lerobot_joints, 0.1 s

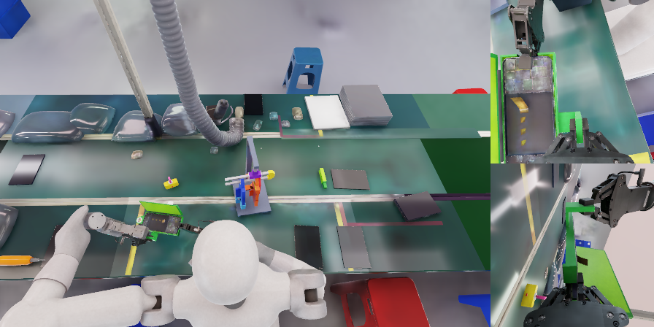R joints 18 14 -61 -107 -74 -9 17, 306 244 149, 32 94 -11, -12 15 98, 7. L joints -18 113 39 -106 -43 -26 -69, 253 356 153, 0 -55 -84, -97 20 -13, 8. Camera -97 -16 1244, 55 -3 -84, -4 -100 2
{"right_j1.pos": 18.0, "right_j2.pos": 13.8, "right_j3.pos": -61.2, "right_j4.pos": -106.9, "right_j5.pos": -73.8, "right_j6.pos": -8.7, "right_j7.pos": 17.1, "right_grip.pos": 10, "left_j1.pos": -18.0, "left_j2.pos": 112.8, "left_j3.pos": 38.5, "left_j4.pos": -106.0, "left_j5.pos": -42.9, "left_j6.pos": -25.8, "left_j7.pos": -68.5, "left_grip.pos": 11}

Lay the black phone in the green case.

{"right_j1.pos": 18.1, "right_j2.pos": 13.8, "right_j3.pos": -61.2, "right_j4.pos": -106.7, "right_j5.pos": -73.7, "right_j6.pos": -8.9, "right_j7.pos": 17.5, "right_grip.pos": 32, "left_j1.pos": -18.0, "left_j2.pos": 112.6, "left_j3.pos": 38.5, "left_j4.pos": -106.1, "left_j5.pos": -43.1, "left_j6.pos": -25.9, "left_j7.pos": -68.7, "left_grip.pos": 0}
